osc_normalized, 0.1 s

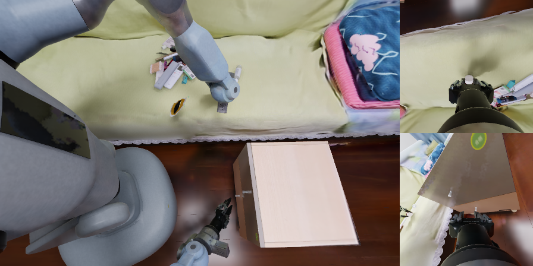R 419 -206 183, 73 39 -57, -12 -74 -66, 40. L 588 297 320, 29 53 -80, -87 48 0, 30. Camera 276 -199 1082, 14 38 -91, 93 -37 -1

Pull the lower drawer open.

[0.011, 0.010, -0.092, -0.001, 0.052, -0.026, 0.23, -0.006, 0.008, 0.037, 0.000, 0.000, 0.000, 1.00]
